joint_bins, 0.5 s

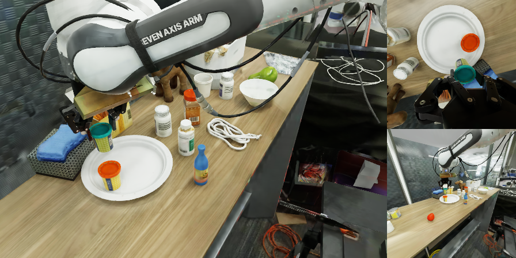R joints 8 33 -2 -80 -7 121 37, 746 63 118, 15 -9 -99, 47 88 -1, 50. Camera 357 454 531, 30 -72 -62, -92 -39 0

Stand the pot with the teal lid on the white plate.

129 136 128 123 127 141 131 31
